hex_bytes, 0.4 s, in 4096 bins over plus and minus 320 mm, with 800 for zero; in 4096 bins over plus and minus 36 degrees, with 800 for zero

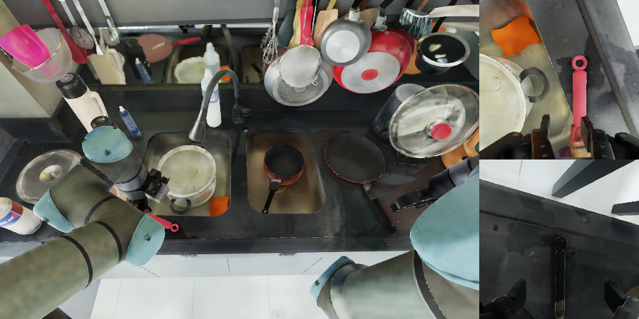R 470 669 280, -26 96 3, -94 -25 -23, 88. L -256 679 298, -2 100 6, -40 4 -91, 38. Camera 922, 0 83 55, 100 0 0

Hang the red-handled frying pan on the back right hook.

8008008008008008000007E984D8207D5826809910
